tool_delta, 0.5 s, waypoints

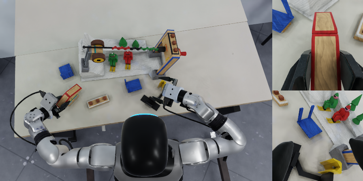R 85 904 302, -80 41 44, 33 -31 89, 77. L -307 967 269, 56 52 65, 76 0 -65, 31. Camera 1013, 0 95 31, 100 0 0

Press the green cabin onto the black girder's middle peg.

R534493547467530512501 L554523506499504503487
